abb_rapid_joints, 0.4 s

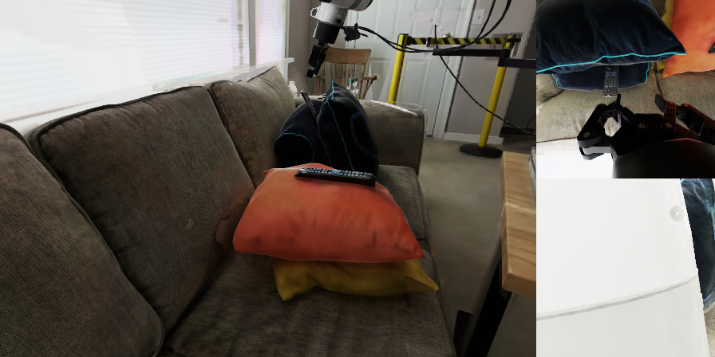R joints -11 42 -15 -82 27 134 -50, 735 -268 434, 27 7 -96, -23 97 0, 76. Camera 202 788 571, 51 -75 -41, -83 -56 0
MoveAbsJ [-10.9,41.9,-14.8,-81.9,26.9,133.7,-50.4], vmax, fine, tool0;
g_MoveTo 76.2;

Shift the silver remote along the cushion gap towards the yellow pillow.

MoveAbsJ [-20.2,54.2,-10.3,-61.8,29.9,130.5,-56.1], vmax, fine, tool0;
g_MoveTo 75.1;
